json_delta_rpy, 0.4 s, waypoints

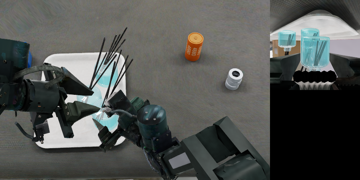R 451 72 83, 63 72 -30, -76 65 -1, 68. L 365 81 283, 29 -74 -61, -93 -37 1, 40. Camera -3 -9 879, 55 1 -83, 1 -100 0

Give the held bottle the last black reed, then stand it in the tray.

{"right": {"position": {"x": 0.7, "y": 0.2, "z": -16.6}, "rotation": {"roll": 0.1, "pitch": -0.3, "yaw": 0.0}, "grip": 0.63}, "left": {"position": {"x": 0.2, "y": 0.1, "z": 0.3}, "grip": 0.45}}
